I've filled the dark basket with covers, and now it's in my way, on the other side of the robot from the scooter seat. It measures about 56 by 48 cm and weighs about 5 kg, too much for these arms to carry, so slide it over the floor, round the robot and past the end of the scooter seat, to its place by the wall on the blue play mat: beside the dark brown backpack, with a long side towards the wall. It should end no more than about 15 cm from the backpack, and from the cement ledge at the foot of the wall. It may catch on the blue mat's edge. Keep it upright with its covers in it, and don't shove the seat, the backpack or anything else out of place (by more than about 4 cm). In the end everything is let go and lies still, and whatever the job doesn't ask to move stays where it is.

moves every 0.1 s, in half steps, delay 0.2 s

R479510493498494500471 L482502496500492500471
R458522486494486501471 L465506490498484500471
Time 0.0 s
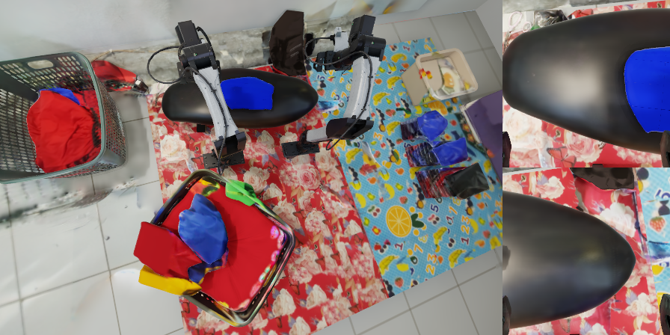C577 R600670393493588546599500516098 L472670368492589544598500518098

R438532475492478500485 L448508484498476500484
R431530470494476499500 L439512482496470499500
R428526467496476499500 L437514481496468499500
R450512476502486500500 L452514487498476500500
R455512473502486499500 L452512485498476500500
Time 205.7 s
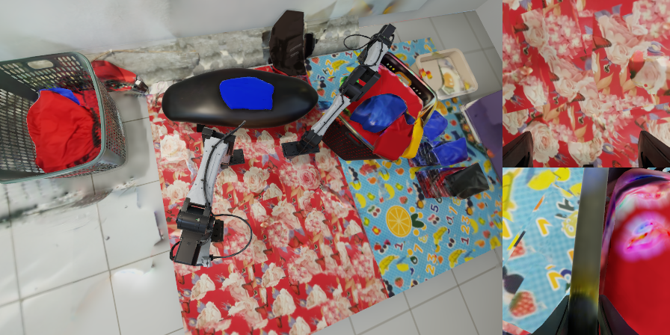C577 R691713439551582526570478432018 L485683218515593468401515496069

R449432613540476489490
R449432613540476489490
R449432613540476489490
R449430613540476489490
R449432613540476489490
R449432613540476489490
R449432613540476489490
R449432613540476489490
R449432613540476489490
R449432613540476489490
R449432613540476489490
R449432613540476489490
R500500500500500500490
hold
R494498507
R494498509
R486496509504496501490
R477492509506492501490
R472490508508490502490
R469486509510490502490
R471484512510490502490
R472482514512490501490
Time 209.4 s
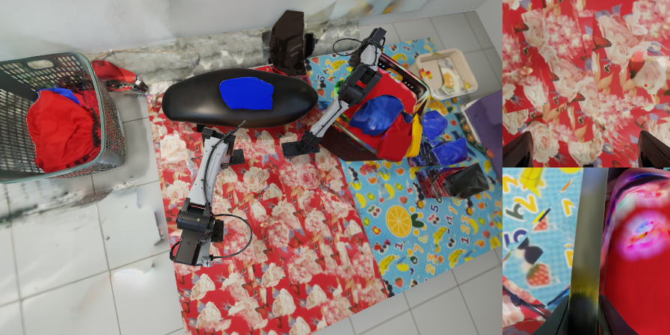C577 R675713434545583534580479443018 L485683218515593468401515496069

R478436587537490492490
R478436594537492492490
R480434602539492493490
R485432609539492493490
R489430619541494491490
R495430626541494491490
R497434629543494490490
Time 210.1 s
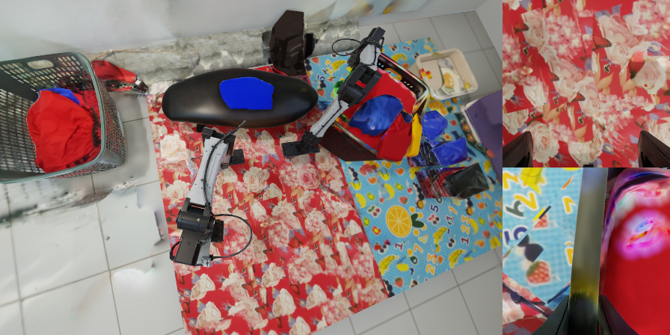C577 R674713433545583532580479444018 L485683218515593468401515496069

R497438635545494490490
R499436637546494488490
R498434633546494488490
R497434635548492489490
R494434630546492488490
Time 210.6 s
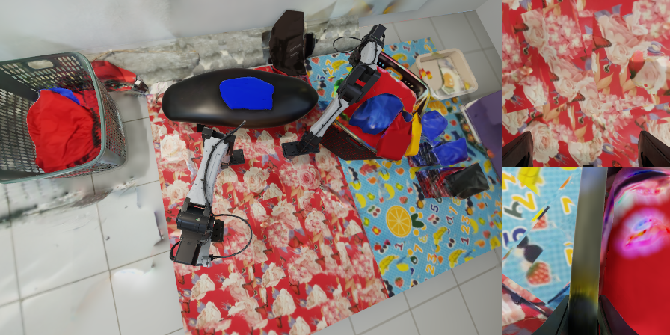C577 R675712435546584530579478442018 L485683218515593468401515496069

R495434628548492489490
R496432633548492489490
R494434630548490489490
R493434628548490489490
R494432632548490489490
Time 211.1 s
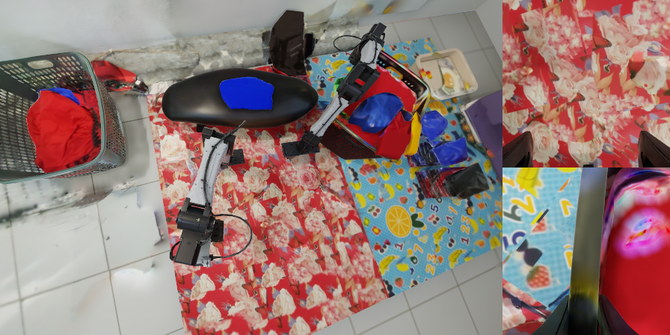C577 R676712437546584530578478441018 L485683218515593468401515496069

R494432632548490487490
R492432630548490487490
R492432632548490487490
R494432632548490487490
R492432630548490487490
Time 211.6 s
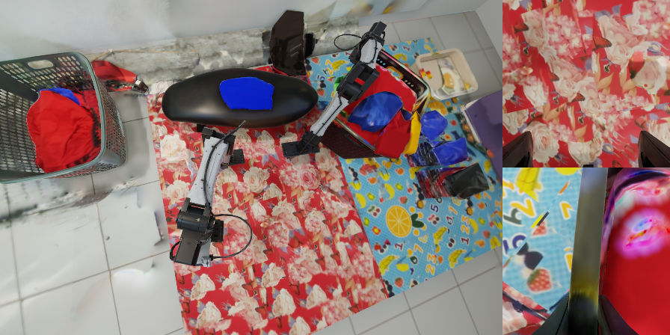C577 R677712439546584529577478441018 L485683218515593468401515496069

R493432634548490487490
R492432632548490487490
R492430630548490487490
R492430632548490487490
R492430630548490487490
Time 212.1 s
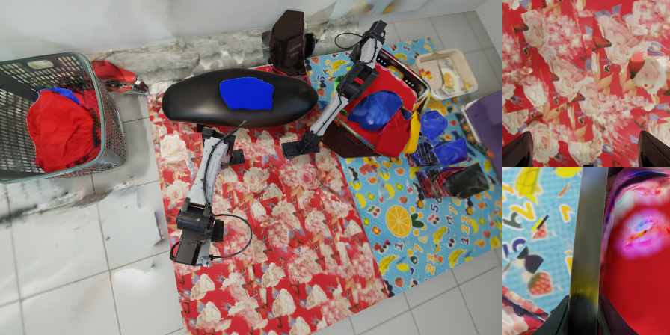C577 R678713441547583529577478440018 L485683218515593468401515496069

R491430627546488486490
R491432629547490484490
R491430627547488484490
R489432625547488484490
R491430627547488484490
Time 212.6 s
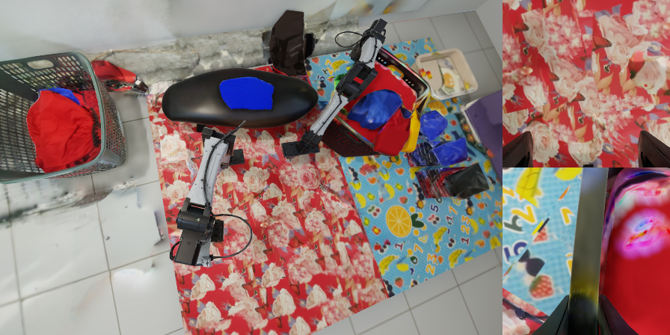C577 R678712442547583529576478439018 L485683218515593468401515496069

R491430627547488484490
R492430632547490484490
R491430627547488484490
R491430627547488484490
R491430627547488484490
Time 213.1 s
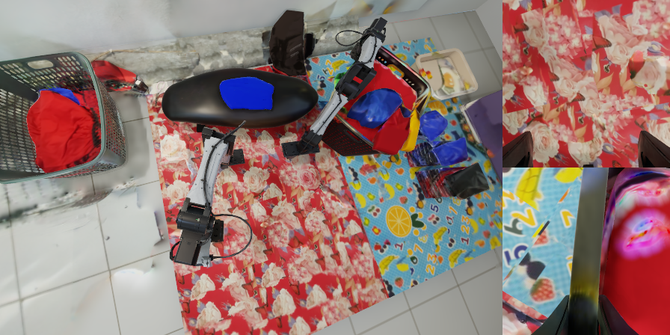C577 R679713444547583529576478438018 L485683218515593468401515496069

R492430632547488482490
R491432627547488482490
R489432625547488482490
R488430621547488482490
R488430621547488482490
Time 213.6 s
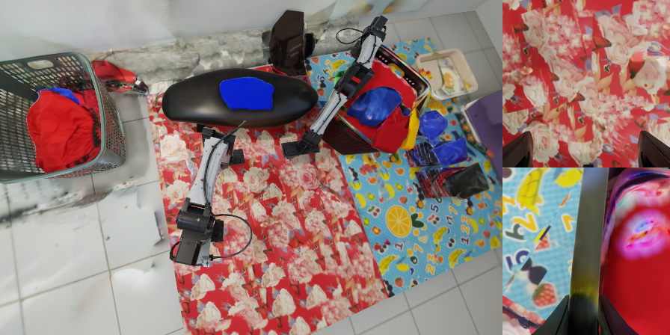C577 R680713447548583528575479437018 L485683218515593468401515496069

R487430618547488482490
R487430616547488482490
R487430616547486482490
R487430616547486482490
R487430616547488482490
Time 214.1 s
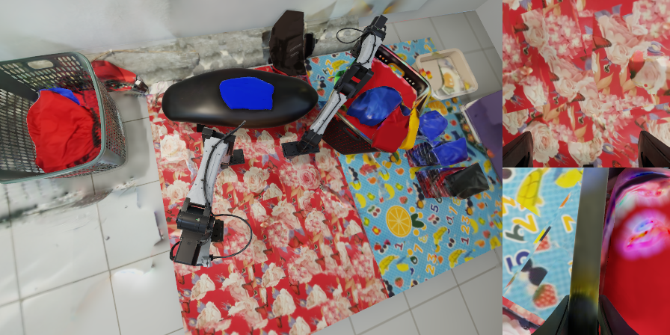C577 R680713447548583528575479437018 L485683218515593468401515496069

R487430616547486482490
R487430616547486482490
R487430616547486482490
R487430616547486482490
R487430616547488482490
R487430616547488482490
R500500500500500500490
hold
R495500497
R491500488
R491500488
R497498487
R504498491
R508500492
R508500492
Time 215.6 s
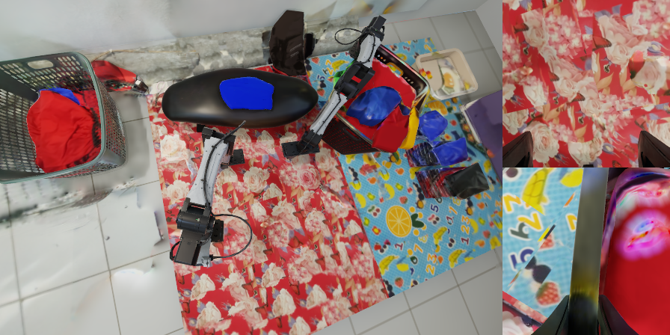C577 R678713447547583530576479438018 L485683218515593468401515496069

R506508491
R506516491
R508522492
R508530492
R511528490496504499524
R511526488496504501524
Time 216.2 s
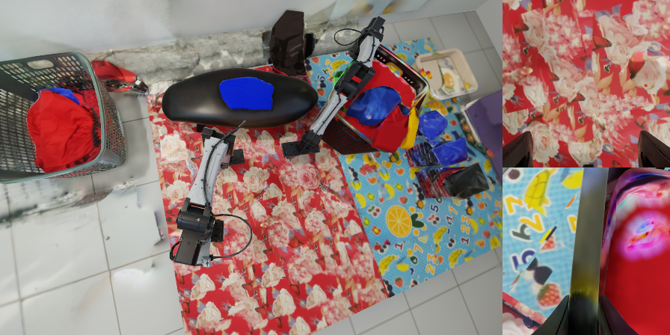C577 R677713447547582532576480438018 L485683218515593468401515496069

R509532486493508503519
R498630465470512524500
R493750459443514540500
R489822458428514553500
R487824458426514553528
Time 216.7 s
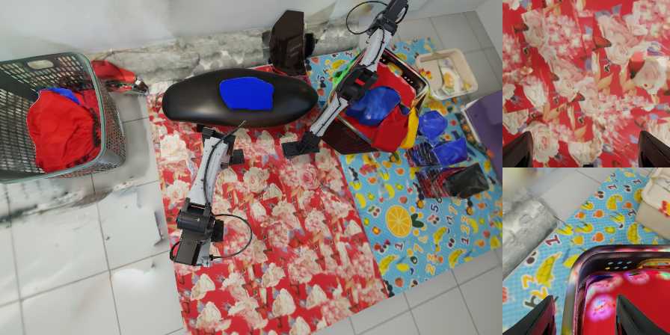C577 R681674452562555556575482436040 L485683218515593468401515496069

R487802458431514550528
R481758457438512545515
R481706459448510537500
R482662461458508531500
R478608460464504524500
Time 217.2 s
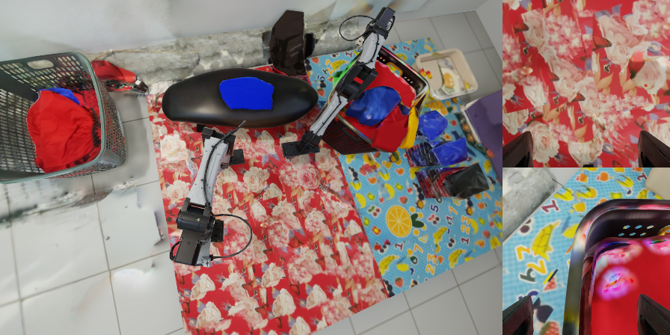C577 R680696452556569545575481436068 L485683218515593468401515496069

R473562459469502519500
R466496453472498514500
R462440450477496509500
R474420426472484506500
R487434396460474503500
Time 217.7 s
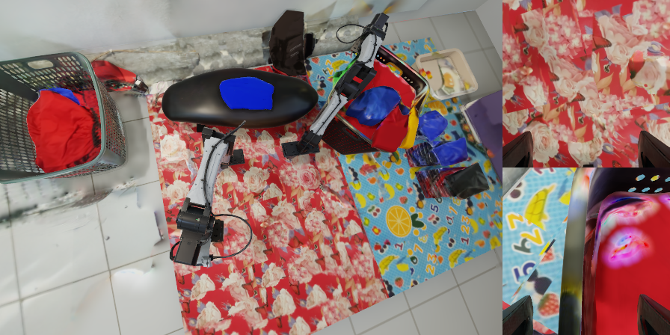C577 R678704447551578535574480436069 L485683218515593468401515496069

R489464378450466505500
R498464374448462502500
R494468394457464500500
R484468400458460503500
R478472398460458503500
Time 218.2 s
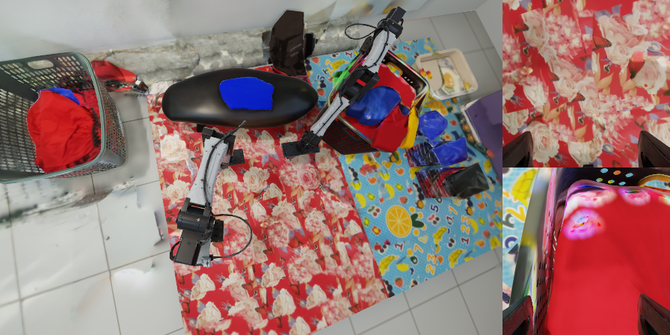C577 R680692433549582529580471447069 L485683218515593468401515496069

R477484406460460505500
R478490398459460507500
R476492398459458507500
R471498405461460509500
R468494400461458509500
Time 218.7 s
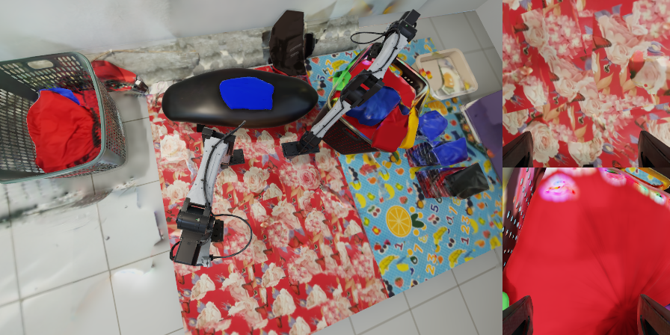C577 R682684419547585525586462466069 L485683218515593468401515496069

R464492399463456510500
R461498405464458512500
R457500402464456512500
R453502401464454514500
R451506409466458515500
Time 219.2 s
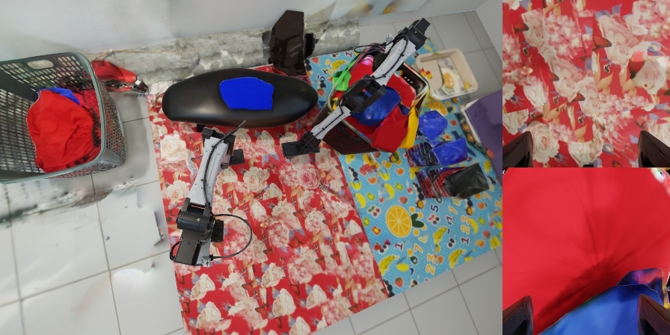C577 R681680403543588519590458488069 L485683218515593468401515496069

R448506406466456515500
R443508402465454517500
R443510411469456517500
R439510408469454517500
R433514407471452520500
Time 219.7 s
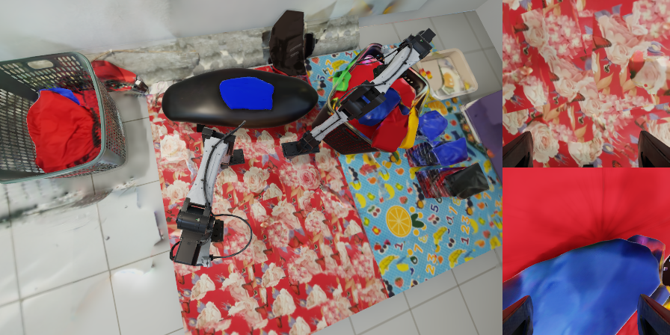C577 R678679388539591515591459511069 L485683218515593468401515496069

R434518415471454520500
R429520416473452520500
R425522415472450522500
R428524422474454523500
R424524421476452523500
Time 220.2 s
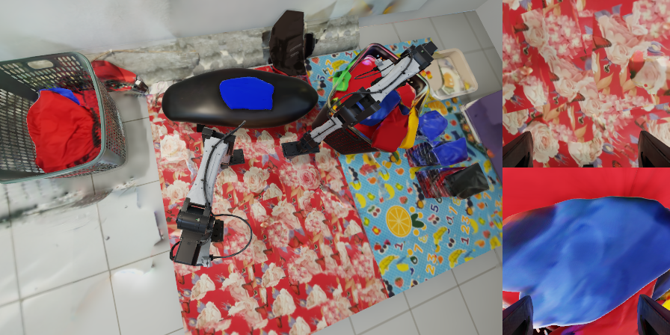C577 R673678375535593512588463531069 L485683218515593468401515496069

R416528421478450524500
R416528427478454524500
R415526433480454524500
R421526443482456525500
R422532445482460527500
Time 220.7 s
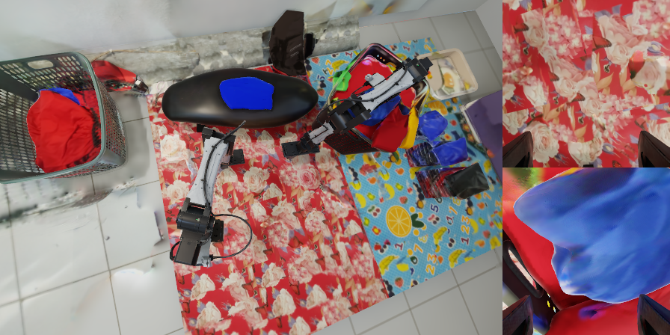C577 R664681360529595510579470554069 L485683218515593468401515496069

R427528452484464525500
R433524462486468524500
R438520467488472524500
R441520470488476524500
R441522470490478524500
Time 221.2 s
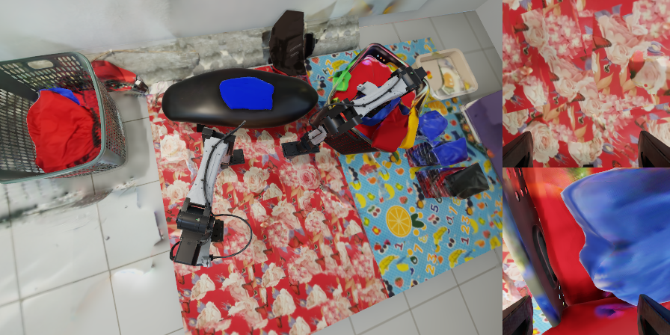C577 R658684353526596509570475567069 L485683218515593468401515496069

R441522472490480524500
R441520472490480524500
R440518474490480524500
R442518474490482524500
R445516479490484524500
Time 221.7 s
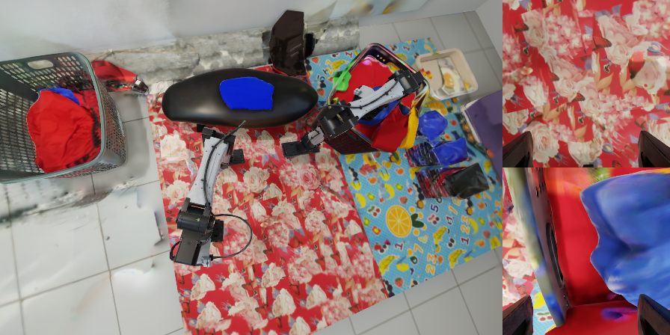C577 R656685350524597509565477572069 L485683218515593468401515496069

R451514482493486523500
R452514485493488523500
R452514485493490523500
R452514485493490523500
R456514486493492521500
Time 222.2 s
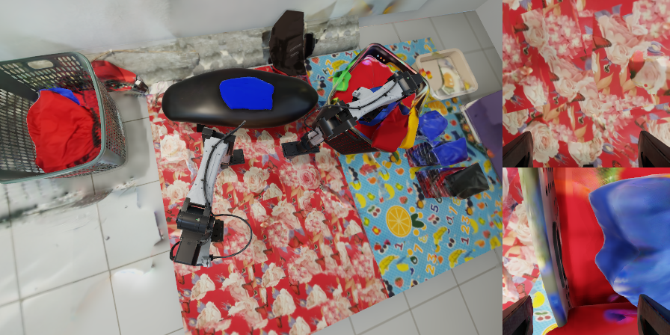C577 R655685349523597509563478575069 L485683218515593468401515496069

R464510486494494517500
R472508487495498513500
R479504491496500509500
R487502495497500505500
R495500497
